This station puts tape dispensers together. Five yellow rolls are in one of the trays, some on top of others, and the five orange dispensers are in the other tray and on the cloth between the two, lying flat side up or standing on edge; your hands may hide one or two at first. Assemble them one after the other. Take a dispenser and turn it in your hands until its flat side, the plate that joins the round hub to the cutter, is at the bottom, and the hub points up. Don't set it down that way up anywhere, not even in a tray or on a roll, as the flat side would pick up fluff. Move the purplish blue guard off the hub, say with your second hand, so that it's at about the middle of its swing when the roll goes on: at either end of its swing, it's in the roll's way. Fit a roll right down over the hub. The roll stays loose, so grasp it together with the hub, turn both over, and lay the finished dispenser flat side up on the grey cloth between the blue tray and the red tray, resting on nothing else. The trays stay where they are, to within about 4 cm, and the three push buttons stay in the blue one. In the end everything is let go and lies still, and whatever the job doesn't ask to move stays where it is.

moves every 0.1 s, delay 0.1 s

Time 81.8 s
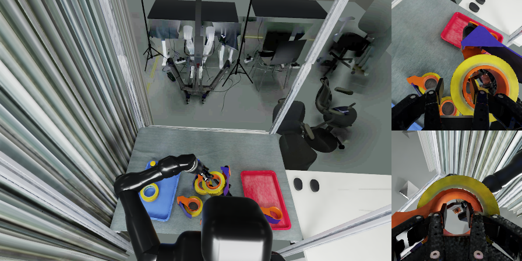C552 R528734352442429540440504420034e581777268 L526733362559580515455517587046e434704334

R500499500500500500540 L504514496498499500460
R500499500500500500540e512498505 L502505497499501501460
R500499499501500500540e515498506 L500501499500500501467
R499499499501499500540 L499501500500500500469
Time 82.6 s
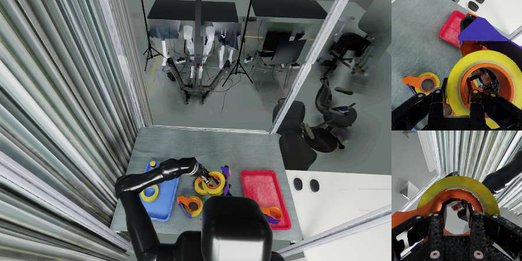C552 R528733352442429540439504421033e585776270 L526735361559580514455518587031e434706334

R500500500e509498505
hold
R501508500
R503515499
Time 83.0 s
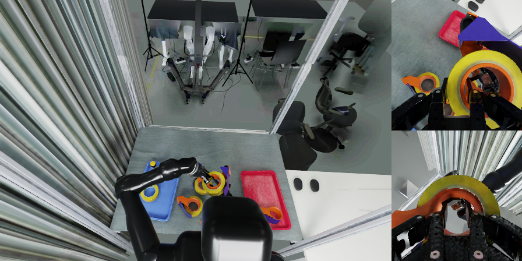C552 R528734352443428540439505421032e587776270 L526735361559580514455518587031e434706334

R504521499
R504524499
R495519491503505499526
R485513483506511499526
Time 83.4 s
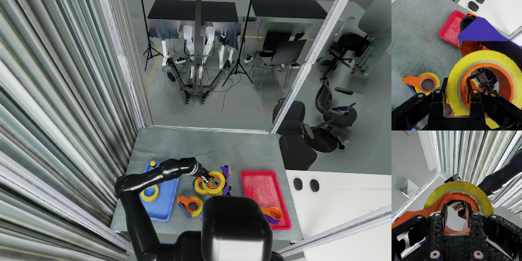C552 R529741350443428539436508423041e586776268 L526735361559580514455518587031e434706334

R482508480506512501516
R483505482506511501500
R488493490503506501500e496501496
R492482498e505499504
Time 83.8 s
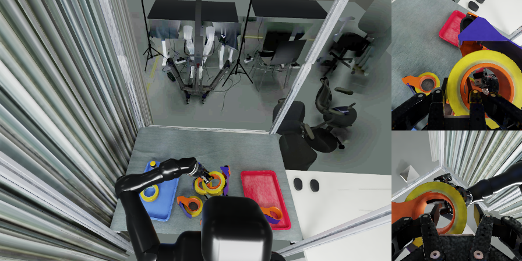C552 R522742344450424542425513435057e580777263 L526735361559580514455518587031e434706334

R493479500
R494481501
R497489501500500500460
R499496500500500500460e508499506
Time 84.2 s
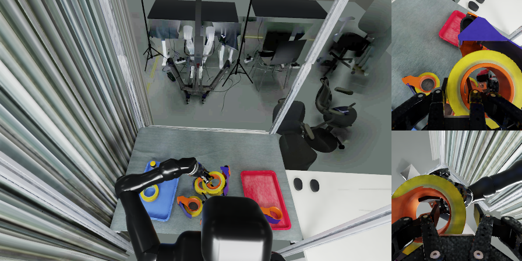C552 R520735344450424542426513434038e582777264 L526735361559580514455518587031e434706334

R499500500500500500460e510499507
R499501500501499499469
R500501500500500499469
R500501500500500499470
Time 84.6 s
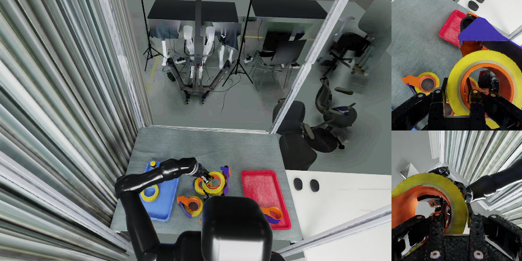C552 R520735344450424541426514434032e583777266 L526735361559580513455518587031e434706334

hold
hold
L500499501500500500517
L500499501500500500517
L499494501500500500514
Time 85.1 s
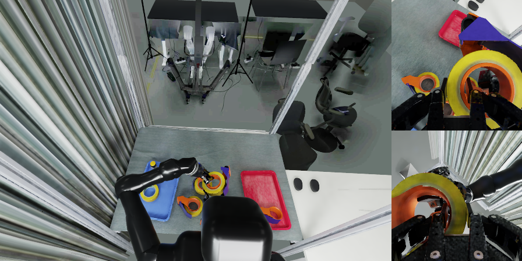C552 R520735344449424541426514434030e583777266 L526735361559580514455519587044e433705334

L498489500
L487480501
Re507499505 L477474502
Re508498506 L458476503
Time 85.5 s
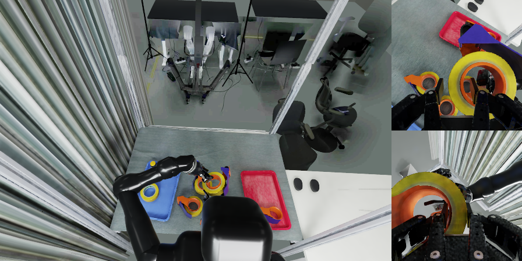C552 R520735344449424542426514435030e584777266 L522728362559580513455519587047e429703331

L444482501
R498501502501497497490 L440501500500498502500
R497502504503493494490 L444519499500498503500
R496507508506487486490 L450540496499498505500e472518468
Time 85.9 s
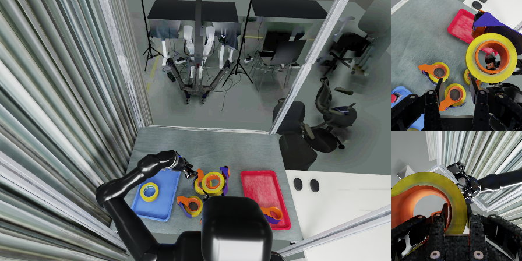C552 R519736345444426538430518431030e589775271 L499727363558580515454517587047e416702321

R495510510509483480490 L454552495500497505500e476522468
R498512512511484477490 L457557492499498505500
R498514512512484476490 L456558492498497505500
R501518513512485475490 L457558492498497505500
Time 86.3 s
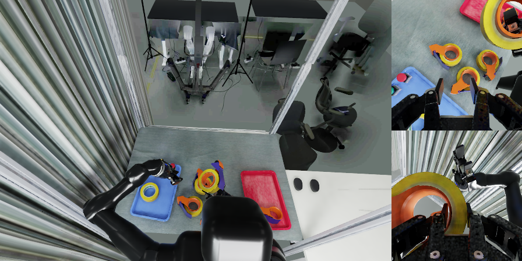C552 R517743348416447512460546421030e600767287 L481748363551584519450511586047e407708309

R504520513513486474490 L456559492498497506500
R507522515513488474490 L456558492498498506500
R509524517514490473490 L456558492498498505500
R512526518515491473490 L456558492499497505500
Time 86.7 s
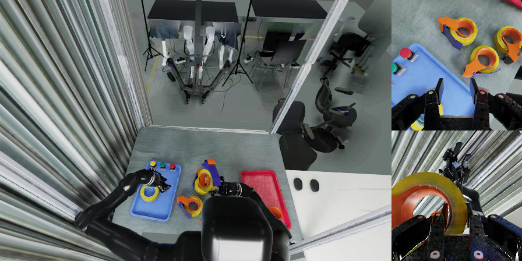C552 R521756353401491486504569428030e607753305 L461773363544587523446505584047e402712299

R515527519515492474490 L456559491498497505500
R517529522515493474490 L458557490498497505500
R519530523516494473490 L459555491498498505500e502519492
R521529526517496473490 L471542491498499504500e503517495
